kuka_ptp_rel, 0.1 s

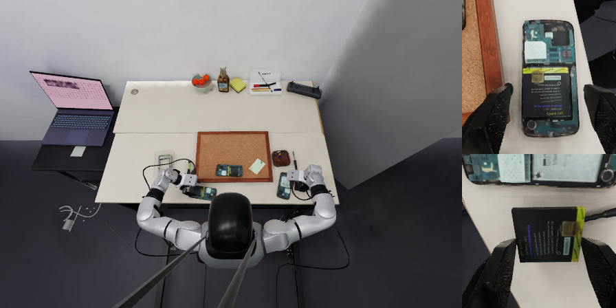R joints -57 -83 64 17 11 12 71, 252 -332 47, -2 1 -100, 98 -21 -2, 53. L joints -37 71 -40 11 -25 -8 -77, 232 174 50, -12 -62 -77, -99 16 2, 60. Camera -46 -2 1002, 44 1 -90, 1 -100 -1

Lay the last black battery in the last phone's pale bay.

R: PTP_REL {A1 -0.63, A2 1.08, A3 -0.10, A4 -0.66, A5 -0.15, A6 2.42, A7 0.19}
R: GRIP(12.9)
L: GRIP(59.3)
